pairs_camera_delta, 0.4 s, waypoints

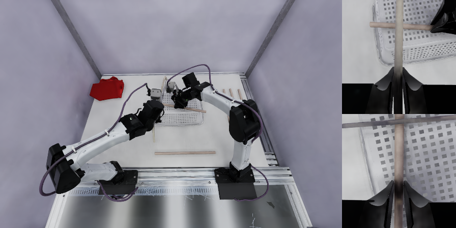R 28 -51 886, -68 24 70, 21 -84 49, 14. L -77 -8 763, 12 -44 89, 99 12 -8, 10. Camera 860, -2 -51 -86

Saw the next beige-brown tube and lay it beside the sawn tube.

R: grip=-14 | L: position x=+15 y=-54 z=+30 rotation rx=-0.1 ry=-1.7 rz=-3.4 grip=-10
